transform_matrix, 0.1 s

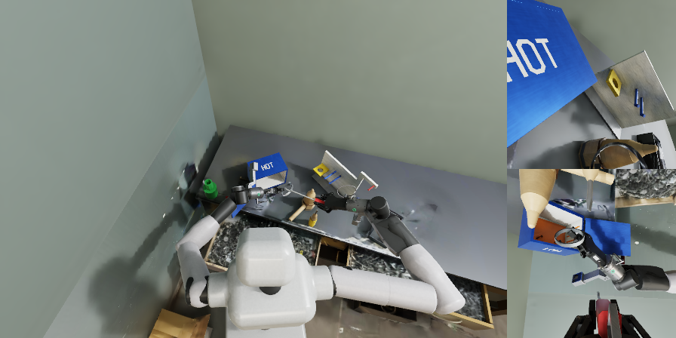R 355 -249 291, 44 75 -50, -87 50 -2, 18. L 511 -122 127, 30 -82 -48, -28 -56 78, 6. Camera -161 42 1340, 56 -2 -83, -6 -100 -2
right matrix: -0.229 -0.868 0.440 0.355 -0.441 0.495 0.748 -0.249 -0.868 -0.023 -0.497 0.291; gripper: 0.018
left matrix: 0.911 -0.284 0.300 0.511 0.097 -0.559 -0.824 -0.122 0.402 0.779 -0.481 0.127; gripper: 0.006

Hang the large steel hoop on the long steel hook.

right gripper: 0.000
left matrix: 0.927 -0.211 0.311 0.514 0.194 -0.440 -0.877 -0.103 0.322 0.873 -0.367 0.148; gripper: 0.000
